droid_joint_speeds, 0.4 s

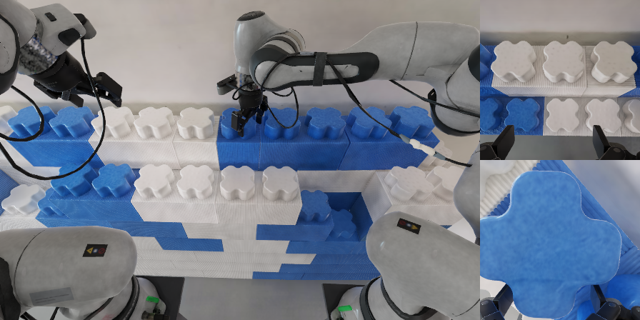R joints 143 -63 -91 -108 -65 98 21, 513 2 1074, 0 -1 -100, 74 -67 1, 89. L joints 4 -63 6 -159 3 123 6, 348 358 1287, 47 0 -88, 1 -100 0, 90. Camera -106 2 1603, 67 4 -74, 4 -100 -2

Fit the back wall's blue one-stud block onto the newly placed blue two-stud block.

[0.00, -0.01, 0.01, 0.00, -0.01, -0.01, 0.00, 0.00, 0.00, 0.00, 0.00, 0.00, 0.00, 0.00, 0.00, 0.00]
